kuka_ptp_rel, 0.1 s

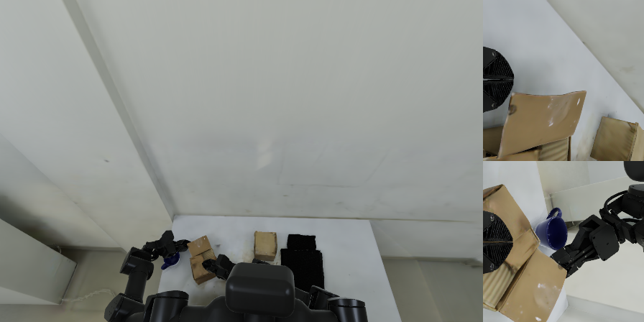R joints -18 -12 68 -86 -13 19 6, 306 230 126, 30 82 -49, 94 -34 1, 0. L joints -8 39 -12 -55 6 -14 -59, 416 337 83, 38 -66 -65, -86 -50 0, 0. Camera -54 39 1388, 63 2 -78, 3 -100 0

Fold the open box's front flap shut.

R: PTP_REL {A1 -0.57, A2 -0.30, A3 0.65, A4 -0.03, A5 -0.46, A6 -0.19, A7 -0.32}
L: PTP_REL {A1 2.88, A2 1.23, A3 0.91, A4 -6.50, A5 1.12, A6 4.13, A7 0.54}
